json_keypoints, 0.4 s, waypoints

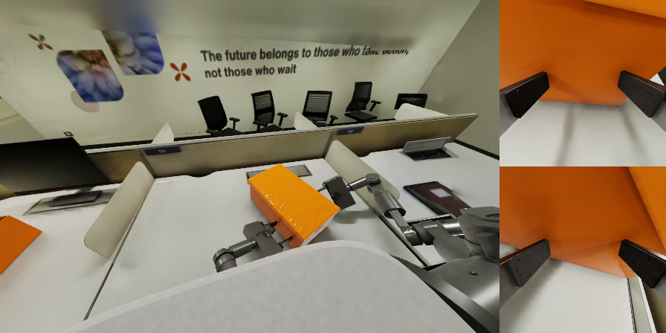R 422 -496 80, 7 90 -43, 74 24 63, 92. L 323 -236 79, 23 -90 -38, -94 -31 16, 93. Base. Head -14 40. Camera 58 -17 756, 74 -19 -65, -26 -96 -2
{"right": {"points": [414.2, -604.3, 131.4, 380.9, -509.7, 45.0, 463.4, -482.5, 115.3]}, "left": {"points": [295.2, -128.8, 124.3, 270.3, -253.8, 87.7, 376.2, -218.7, 70.1]}, "base": [0.0, 0.0, 0.000], "head": [-0.248, 0.700]}

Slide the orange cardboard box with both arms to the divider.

{"right": {"points": [409.7, -597.6, 135.9, 376.6, -503.3, 48.7, 459.9, -476.0, 119.3]}, "left": {"points": [294.9, -121.5, 126.2, 268.6, -246.1, 88.4, 375.5, -211.5, 71.0]}, "head": [-0.248, 0.697]}
